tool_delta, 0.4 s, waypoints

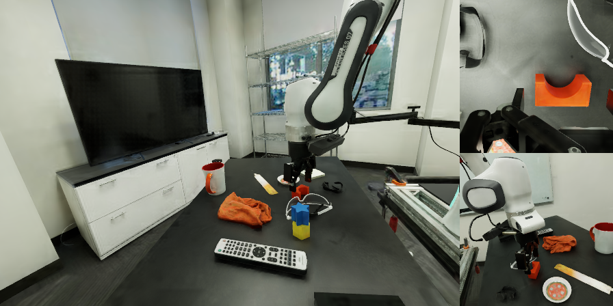R 207 321 574, 0 100 -1, -79 0 -61, 88. Camera 360, -4 28 96, 99 12 0

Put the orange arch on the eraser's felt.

R497499522500499500499
